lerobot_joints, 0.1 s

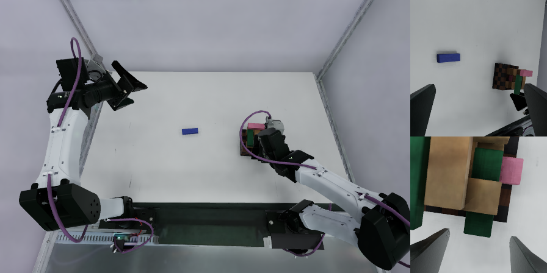R joints 32 64 33 -19 23 26, 257 -206 77, 69 -1 -72, -2 -100 -1, 63. L joints 10 76 79 -39 34 -34, 366 264 299, 75 -42 -51, 11 -68 72, 92. Camera -103 13 852, 48 2 -88, 2 -100 -1
{"right_j1.pos": 32.3, "right_j2.pos": 64.4, "right_j3.pos": 32.6, "right_j4.pos": -18.6, "right_j5.pos": 23.0, "right_j6.pos": 25.6, "right_grip.pos": 68, "left_j1.pos": 10.2, "left_j2.pos": 76.4, "left_j3.pos": 79.1, "left_j4.pos": -39.2, "left_j5.pos": 33.7, "left_j6.pos": -34.1, "left_grip.pos": 100}

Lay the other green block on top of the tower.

{"right_j1.pos": 32.5, "right_j2.pos": 64.7, "right_j3.pos": 32.7, "right_j4.pos": -16.3, "right_j5.pos": 25.8, "right_j6.pos": 26.0, "right_grip.pos": 69, "left_j1.pos": 10.2, "left_j2.pos": 76.4, "left_j3.pos": 79.1, "left_j4.pos": -39.2, "left_j5.pos": 33.7, "left_j6.pos": -34.1, "left_grip.pos": 100}
